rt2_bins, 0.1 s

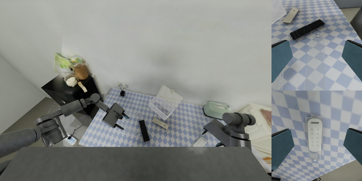R 260 -507 100, 0 0 -100, -83 -56 1, 82. L 369 86 104, -29 -71 -64, -92 39 0, 82. Base. Camera 72 -3 781, 68 0 -73, 0 -100 -1

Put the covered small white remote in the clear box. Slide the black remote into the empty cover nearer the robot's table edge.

0 127 128 127 128 128 127 0 127 128 127 128 128 128 0 128 128 128
